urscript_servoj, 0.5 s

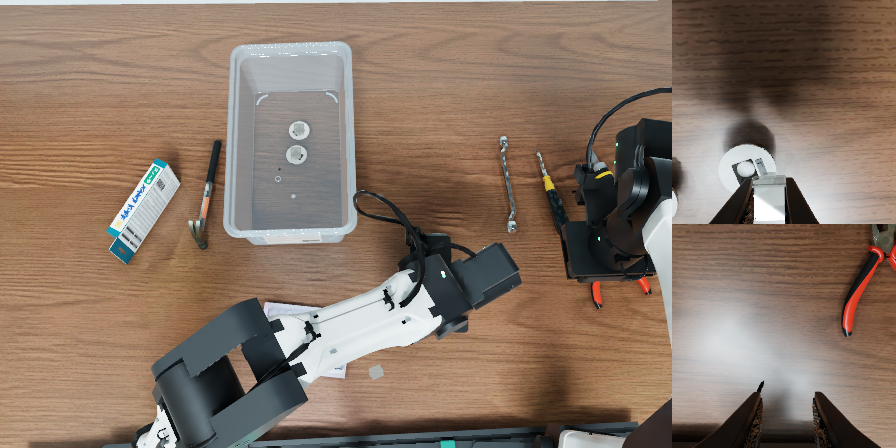R joints -9 86 68 -73 0 -12, 245 -290 142, -2 1 -100, 4 -100 -1, 25. L joints -64 116 80 -47 -9 -59, 217 -90 50, 21 -4 -98, -3 -100 3, 15. Camera 24 4 926, 34 3 -94, 0 -100 -3
servoj([-0.1541, 1.5063, 1.1810, -1.2686, 0.0024, -0.2021]) # right
rq_move(191) # right
servoj([-1.1250, 2.0333, 1.3987, -0.8125, -0.1647, -1.0329]) # left
rq_move(216) # left

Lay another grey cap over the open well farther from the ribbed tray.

servoj([-1.1249, 2.0349, 1.3513, -0.7970, -0.1954, -1.0294]) # left
rq_move(226) # left
